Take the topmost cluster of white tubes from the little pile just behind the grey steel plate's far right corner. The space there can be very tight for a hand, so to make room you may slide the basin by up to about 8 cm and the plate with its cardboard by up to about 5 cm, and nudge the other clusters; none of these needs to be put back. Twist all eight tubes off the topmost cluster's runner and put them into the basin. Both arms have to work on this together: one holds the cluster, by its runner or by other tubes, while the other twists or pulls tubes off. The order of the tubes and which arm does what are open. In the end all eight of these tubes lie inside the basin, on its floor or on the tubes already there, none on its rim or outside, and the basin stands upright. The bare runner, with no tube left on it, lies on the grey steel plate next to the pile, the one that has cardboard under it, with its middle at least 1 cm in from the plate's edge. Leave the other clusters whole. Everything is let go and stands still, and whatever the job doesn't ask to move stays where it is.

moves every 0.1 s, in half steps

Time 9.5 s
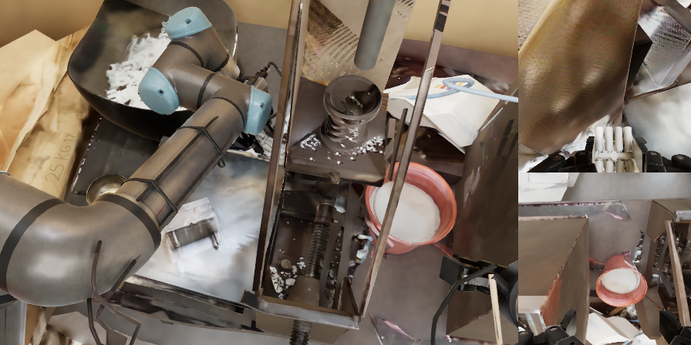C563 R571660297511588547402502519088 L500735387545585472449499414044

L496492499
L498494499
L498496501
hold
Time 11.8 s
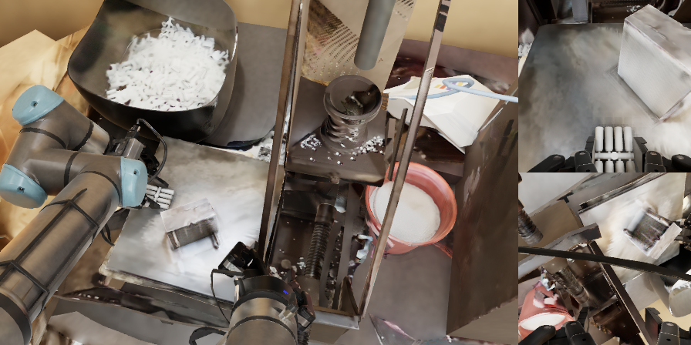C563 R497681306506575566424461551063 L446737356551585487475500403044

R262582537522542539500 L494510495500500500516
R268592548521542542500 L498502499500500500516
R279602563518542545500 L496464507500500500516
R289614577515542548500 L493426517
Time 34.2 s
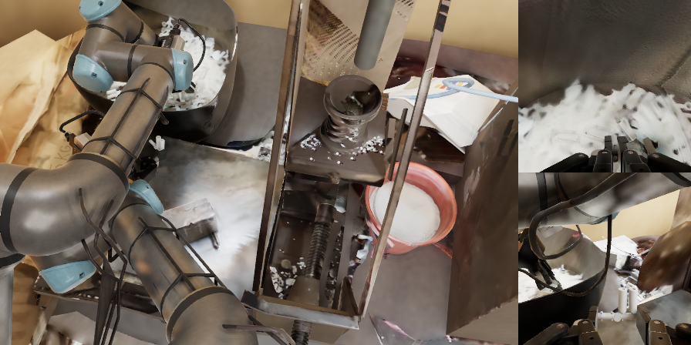C563 R445720376565541564572492432045 L455748434545589503479514403009

L495464497500502500518
L489434497500500500518
L488398466498508507512
L490372434496516516500
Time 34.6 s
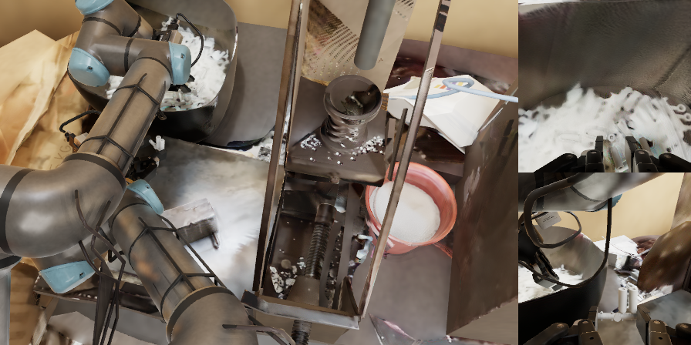C563 R445720376565541564572492432045 L454742433545589502478513403026

L492362390490532530500
L496360355486546542500
L491358333481558554500
L488354324477566561500
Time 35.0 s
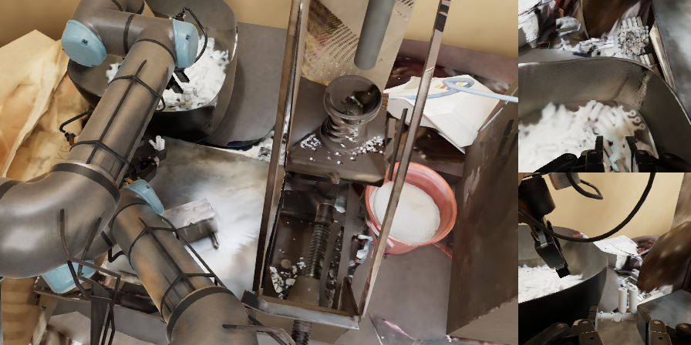C563 R445720376565541564572492432045 L453726418530595491461503408026

L485366312477566561500
L482376305478564559500
L481400305482556551500
L481424307484548544500
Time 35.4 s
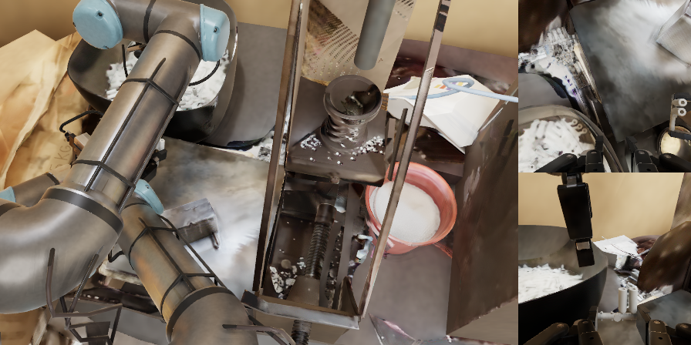C563 R445720376565541564572492432045 L451711395502597478440483422026

L482452338489536533500
L483474369492524521500
L485512408495514512500
L487542437498508507500
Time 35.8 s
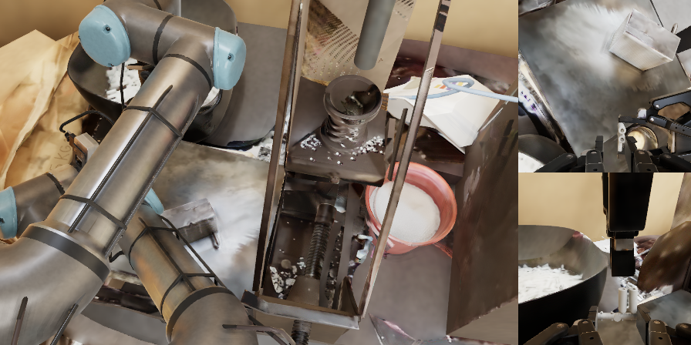C563 R445720376565541564572492432045 L449708379488596474434473430026

L490550461
L492546475
L495534485500502500474
L497522490500500500474
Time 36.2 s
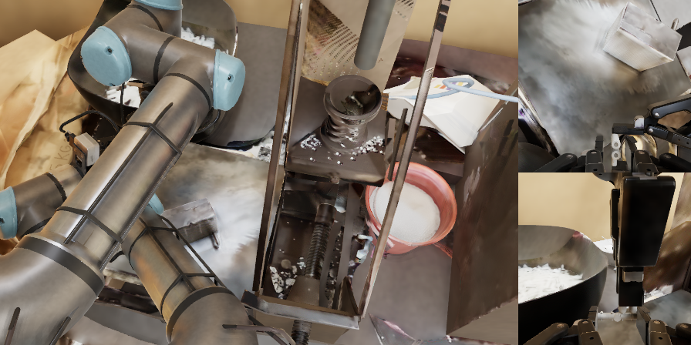C563 R445720376565541564572492432045 L448713375487596474433472431026

L498510494500500500474
L499504498
L500496500501492502485
L502490501503486503492
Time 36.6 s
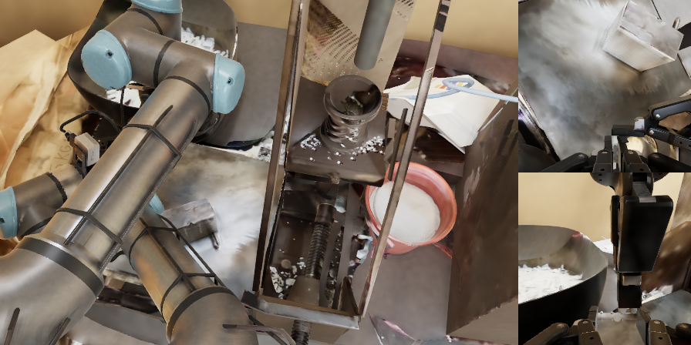C563 R446720376565541564572492431045 L448714375487596474434472431009

L504474507504476507492
L506458513505468509492
L506464546506462500492
L502478577506460492492
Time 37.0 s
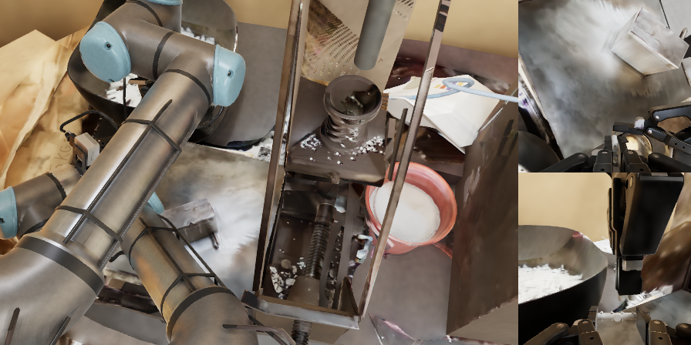C563 R446720376565541564572492431045 L448710377488596475443472423009

L495502627510458472492
L488522667513456452492
R519524507494510514490 L487554692518458436492
R540546515485522527490 L487580705521458425492
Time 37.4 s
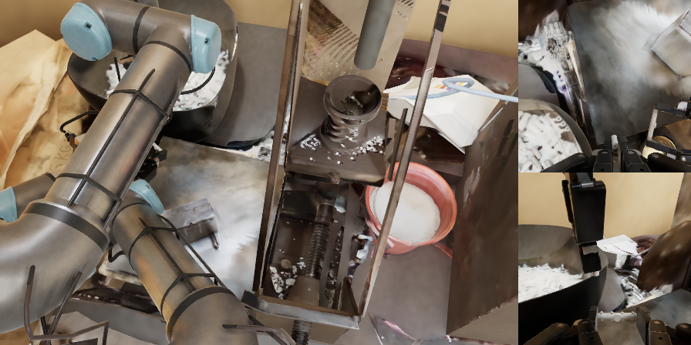C563 R446721376565542563572493431045 L448713394509597479454485412009

R553578522481528535490 L488612700521462431492
R559598524479532540490 L487636692517464440492
R547598517485526532490 L489656671514468456492
R533596513488518522490 L490670652510472465492
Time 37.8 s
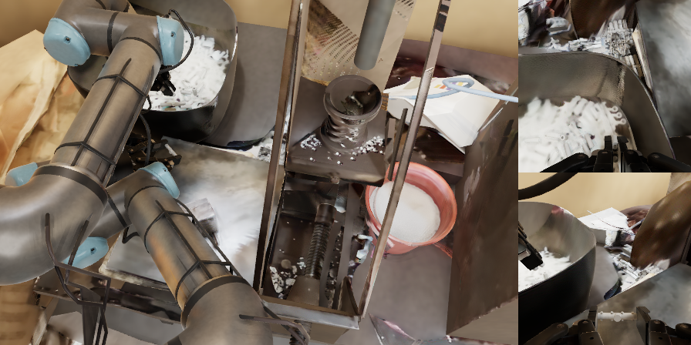C563 R452731379564556552564497424045 L447728417536593489467502406009

R521572506493512512490 L492658617506478477492
R512548505495506506490 L492640590504484486492
R505528503 L495598558502490491492
R502514501 L496564535501494496492
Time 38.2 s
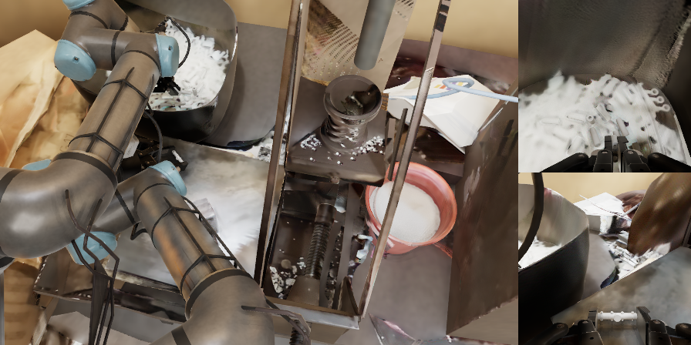C563 R454738379564560549562498421045 L446745429543590494474506404009

R502508501 L498534520
R502504501 L499518511
L499508504
L499504502
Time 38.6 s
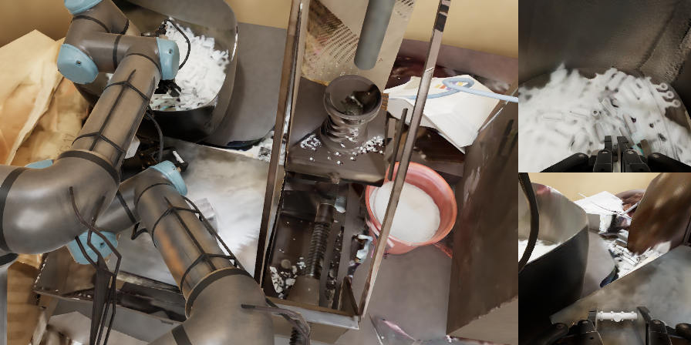C563 R454739380564560548562498421045 L446748431544590495475506403009

hold
hold
hold
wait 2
R500500500500500500518 L500496500500500500518
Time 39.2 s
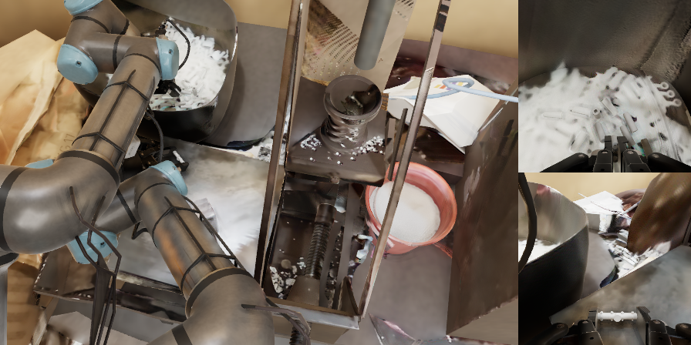C563 R454739380564560548562498421045 L446748431544590495475506403009

R500500500500500500518 L500494500500500500518
R500498500500500500518 L496466499500500500518
R500496500500500500518 L490436501500500500518
R495476497500500500518 L484390495504500505512
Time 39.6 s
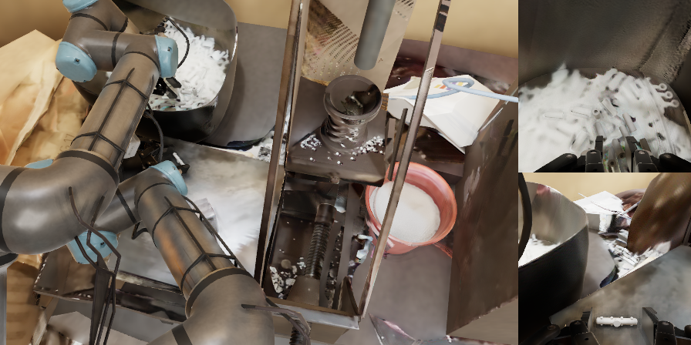C563 R454739380564560548562497421060 L445746431544590495475506403027

R492456494500500500506 L482350489507498508500
R484430488 L478328477512496519500
R476410484 L479318467517494528500
R476412482 L483338463520494532500
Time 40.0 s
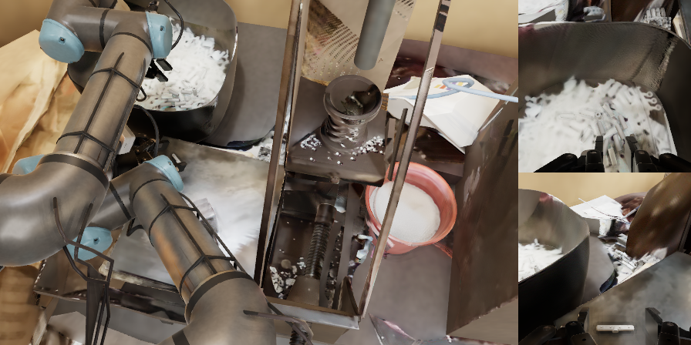C563 R453732379564560548562497421063 L443727429538593499476509403026

R476420482 L486364460520494532500
R481440487 L491406469515496523500
R489460491 L494440479511498515500
R492476494 L498466486505500509500
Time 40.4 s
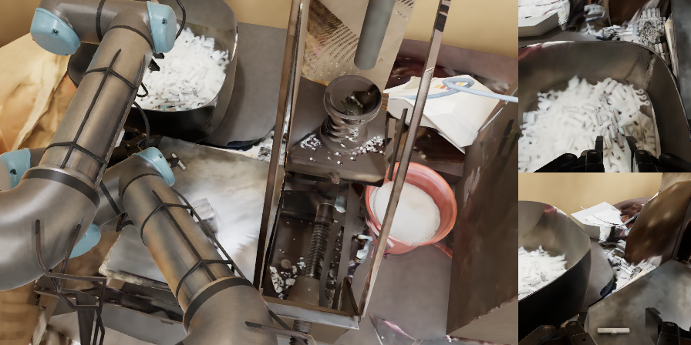C563 R450725377564560548562497421063 L441714426528596506477513404026

R497486497 L500482492
R498490499 L501492496
R498492499 L501496498
R498494501 L501498498
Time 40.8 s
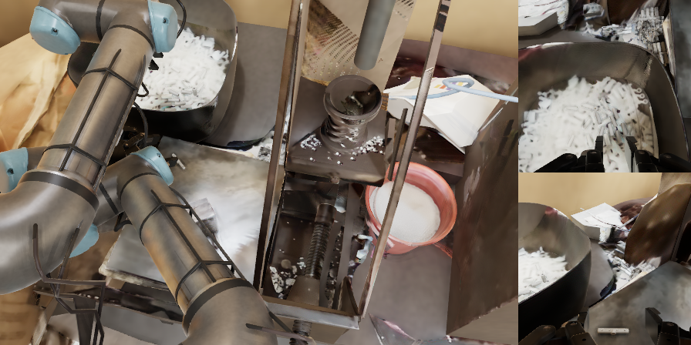C563 R450724377564560548562497421063 L441712425526596506477513404026

L502498499
hold
hold
hold
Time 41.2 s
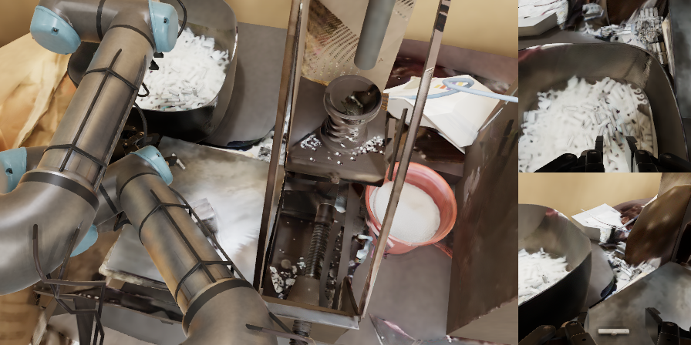C563 R450723377564560548562498421063 L441712425526596506476513404026

hold
hold
hold
hold
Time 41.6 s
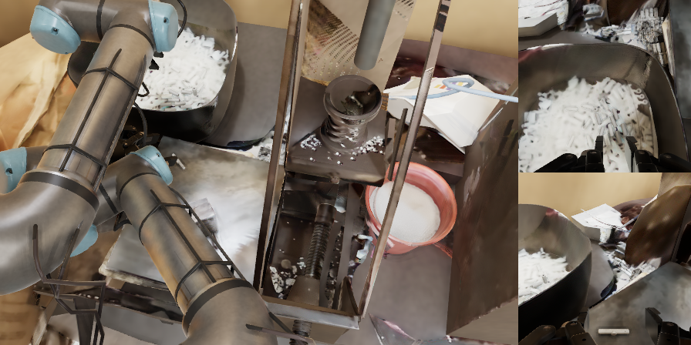C563 R450723377564560548562498421063 L441712425526596507476513404026

hold
hold
hold
hold
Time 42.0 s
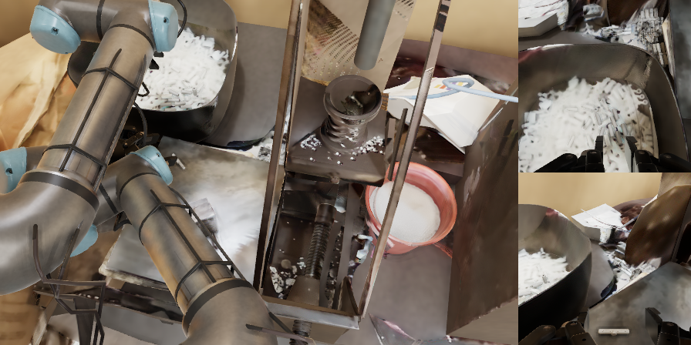C563 R450723377564560548562498421063 L441712425526596507476513404026

hold
hold
hold
hold
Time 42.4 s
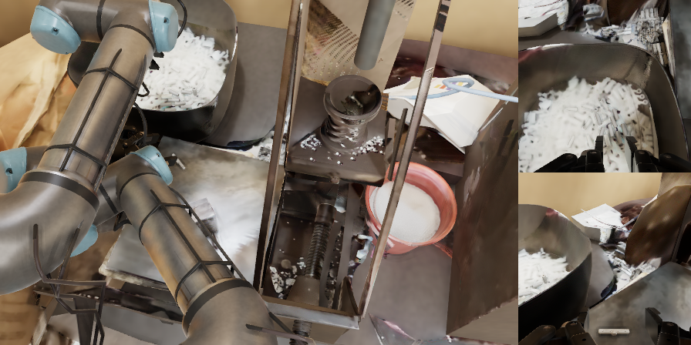C563 R450723377564560548562498421063 L441712425526596506476513404026

done
